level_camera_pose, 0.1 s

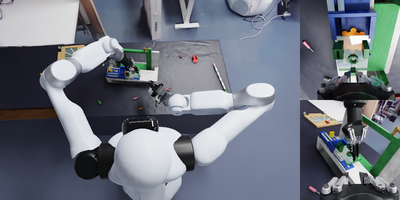R -24 993 467, -50 54 68, 65 -29 70, 25. L -94 1048 574, 49 87 -5, 9 0 100, 12. Camera 1167, -1 94 34, 100 1 0
R494748367450554568565471570025 L476762393549587495509500600012

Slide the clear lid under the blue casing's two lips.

L474762394549587496509500600000
